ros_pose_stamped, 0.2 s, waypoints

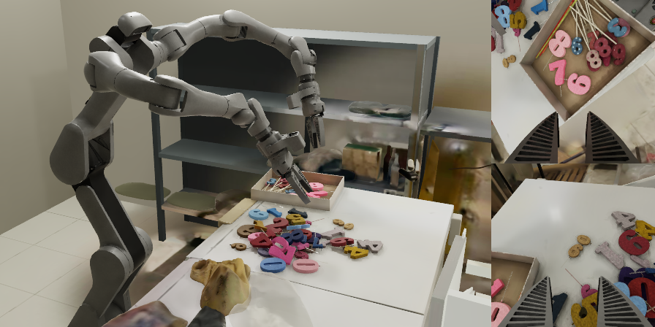R 628 5 100, 56 13 -81, 15 -99 -6, 72. L 582 357 163, 29 -30 -91, -64 65 -42, 44. Camera 1018 -1670 832, -32 88 -34, 94 34 0
right_pose: {position: {x: 0.6280, y: 0.0045, z: 0.1003}, orientation: {x: -0.950, y: -0.064, z: -0.300, w: 0.051}}
right_gripper: {position: 0.0720}
left_pose: {position: {x: 0.5820, y: 0.3574, z: 0.1627}, orientation: {x: -0.369, y: 0.904, z: -0.199, w: 0.082}}
left_gripper: {position: 0.0437}

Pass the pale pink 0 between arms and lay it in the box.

right_pose: {position: {x: 0.6332, y: -0.0335, z: 0.0986}, orientation: {x: -0.955, y: -0.032, z: -0.291, w: 0.037}}
right_gripper: {position: 0.0727}
left_gripper: {position: 0.0447}
